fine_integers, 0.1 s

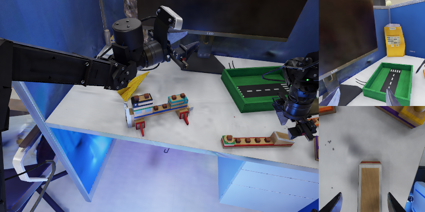R 321 -398 65, 3 -26 -97, -100 -4 -2, 53. L 454 -82 285, 52 -85 9, -84 -52 -14, 53. Camera -57 8 536, 71 -2 -71, 0 -100 3
32056,-39787,6517,21300,-20515,3034,5252,45449,-8240,28523,14801,-9732,17573,5306

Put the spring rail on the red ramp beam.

31923,-43800,8982,21257,-20474,2844,8014,45444,-8250,28535,14788,-9720,17575,5366
